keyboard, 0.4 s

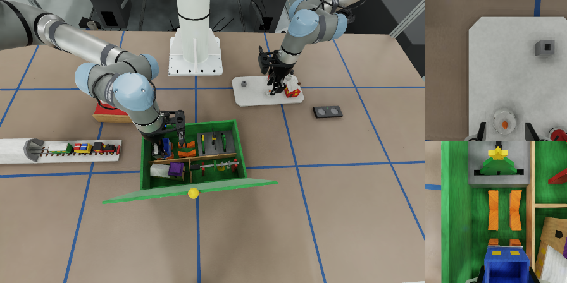R -153 633 267, 0 100 0, 12 0 -99, 56. L 299 659 572, 0 100 0, -11 0 99, 54. Camera 707, 4 91 42, 100 -5 0

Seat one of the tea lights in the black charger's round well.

R> d1 r1 x40 L> f5
